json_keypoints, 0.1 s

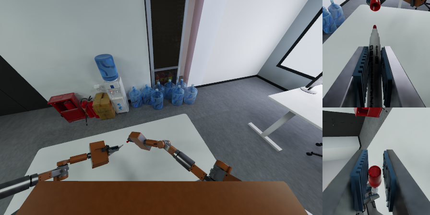R 452 240 294, 36 82 -45, -13 -44 -89, 14. L 390 332 274, 48 -75 -46, -84 -54 0, 11. Base. Camera 59 0 1025, 71 0 -70, 0 -100 0
{"right": {"points": [408.6, 141.7, 348.8, 453.9, 247.0, 309.4, 449.4, 232.3, 279.5]}, "left": {"points": [332.8, 421.5, 329.2, 377.3, 323.5, 274.1, 403.3, 340.1, 274.0]}, "base": [0.0, 0.0, 0.000]}

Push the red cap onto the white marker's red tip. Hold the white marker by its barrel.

{"right": {"points": [409.5, 145.0, 352.3, 453.4, 247.7, 307.4, 450.7, 239.2, 289.5]}, "left": {"points": [334.8, 416.4, 333.8, 383.2, 320.4, 279.5, 400.1, 331.0, 279.5]}}
